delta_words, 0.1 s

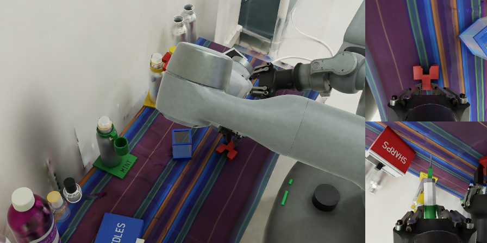R 131 916 855, -84 45 29, -12 37 -92, 25. L 136 1055 766, 12 98 15, -80 1 61, 17. Camera 1068, 0 78 62, 100 0 0

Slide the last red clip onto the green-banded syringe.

R close 25 L right 1 near 1 tipaway 0 close 17
